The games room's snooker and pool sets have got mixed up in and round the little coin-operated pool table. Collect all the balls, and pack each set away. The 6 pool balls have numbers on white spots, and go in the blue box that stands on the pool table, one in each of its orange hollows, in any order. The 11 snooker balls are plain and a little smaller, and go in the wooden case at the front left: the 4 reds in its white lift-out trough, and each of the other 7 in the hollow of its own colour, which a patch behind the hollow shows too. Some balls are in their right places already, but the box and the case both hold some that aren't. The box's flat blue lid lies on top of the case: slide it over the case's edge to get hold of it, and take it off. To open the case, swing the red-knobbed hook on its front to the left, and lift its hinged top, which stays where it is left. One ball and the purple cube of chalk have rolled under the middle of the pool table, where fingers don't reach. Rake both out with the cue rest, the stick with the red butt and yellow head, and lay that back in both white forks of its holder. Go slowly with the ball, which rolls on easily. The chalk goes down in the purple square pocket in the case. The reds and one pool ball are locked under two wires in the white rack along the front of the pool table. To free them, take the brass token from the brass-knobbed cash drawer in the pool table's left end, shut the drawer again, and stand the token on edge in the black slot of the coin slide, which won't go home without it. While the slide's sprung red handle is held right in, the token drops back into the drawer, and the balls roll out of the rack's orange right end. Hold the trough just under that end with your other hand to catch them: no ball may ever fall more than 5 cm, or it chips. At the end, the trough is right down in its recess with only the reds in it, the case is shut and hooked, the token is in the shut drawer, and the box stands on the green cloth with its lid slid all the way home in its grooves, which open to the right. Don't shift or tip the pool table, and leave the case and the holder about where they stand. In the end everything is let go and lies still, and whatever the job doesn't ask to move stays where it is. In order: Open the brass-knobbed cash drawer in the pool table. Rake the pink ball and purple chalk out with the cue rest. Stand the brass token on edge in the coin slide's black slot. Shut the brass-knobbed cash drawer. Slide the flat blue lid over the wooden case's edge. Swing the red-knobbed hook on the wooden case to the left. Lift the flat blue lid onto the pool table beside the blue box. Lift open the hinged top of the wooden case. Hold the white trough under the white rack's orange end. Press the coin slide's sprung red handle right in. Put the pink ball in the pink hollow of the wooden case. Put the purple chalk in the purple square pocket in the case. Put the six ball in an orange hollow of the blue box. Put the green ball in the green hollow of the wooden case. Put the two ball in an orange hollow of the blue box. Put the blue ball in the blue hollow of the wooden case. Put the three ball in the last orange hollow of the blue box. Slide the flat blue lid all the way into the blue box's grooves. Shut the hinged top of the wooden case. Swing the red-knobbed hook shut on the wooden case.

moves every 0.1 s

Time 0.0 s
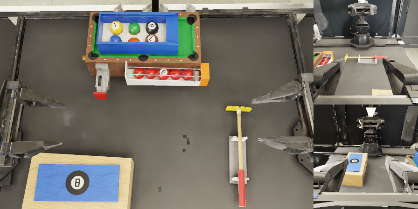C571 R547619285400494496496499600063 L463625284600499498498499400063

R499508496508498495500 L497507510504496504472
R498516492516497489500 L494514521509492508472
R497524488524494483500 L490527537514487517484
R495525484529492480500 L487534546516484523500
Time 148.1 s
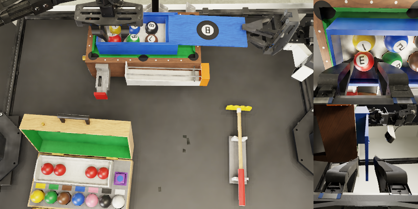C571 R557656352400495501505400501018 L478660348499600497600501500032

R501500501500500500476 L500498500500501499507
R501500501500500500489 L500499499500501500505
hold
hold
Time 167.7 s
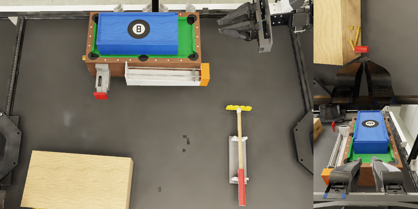C571 R541645350402521501501500600017 L425686246540589523492529405000

L513501500
L514494501
L514490498
L514489496
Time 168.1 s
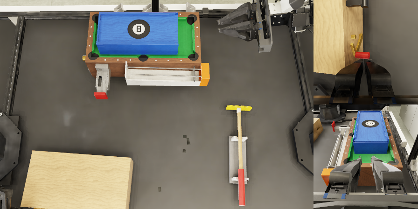C571 R541645350402521501501500600017 L429687246539589525492530405000

L514489496
L514490496
L514491496
L510493497
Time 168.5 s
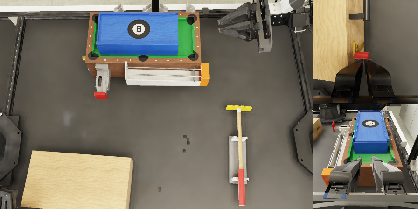C571 R541645350402521501501500600017 L432685246539589524492530405000

L507494497
L505495498
L504495498
L504496498
L504496498
L503496498
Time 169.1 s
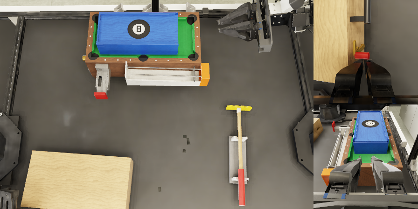C571 R541645350402521501501500600017 L433684246539589524492530405000

L503496498
L503497498
L502499499
hold
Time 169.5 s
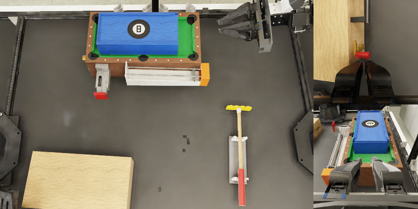C571 R541645350402521501501500600017 L433684246540589524493529405000

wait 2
L492493496500500500516
L483487492500500500516
L478473490500501500512
L476465492
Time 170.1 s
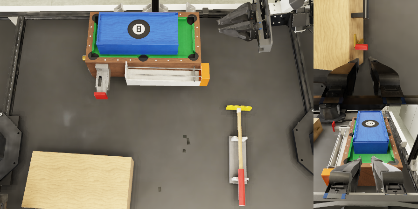C571 R541645350402521501501500600017 L430677243541588524494529404015

L479464495
L481468496
L487482497
L491494498
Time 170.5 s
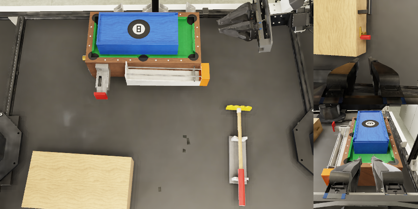C571 R541645350402521501501500600017 L426666242541588524494528404015

L493501499
L494502499
L494503498
L495502498
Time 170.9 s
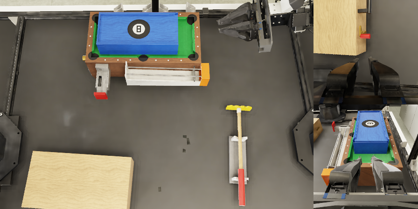C571 R541645350402521501501500600017 L425666242541588524494528404015

L496502499
L498502500
L499502500
hold
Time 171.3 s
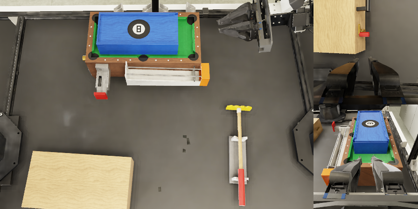C571 R541645350402521501501500600017 L425667242540588524493529404015

hold
hold
hold
hold
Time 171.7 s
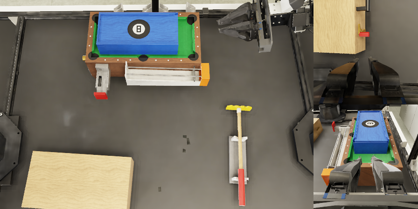C571 R541645350402521501501500600017 L425667242540588524493529405015

hold
hold
hold
hold
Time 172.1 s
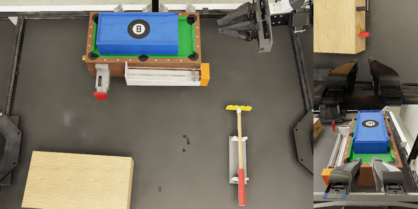C571 R541645350402521501501500600017 L425667242540588524493529405015

hold
hold
hold
hold
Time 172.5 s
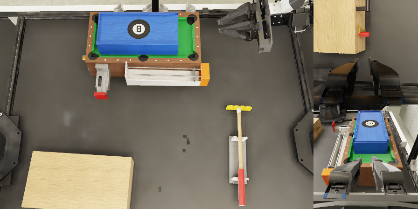C571 R541645350402521501501500600017 L425667242540588524493529405015

done
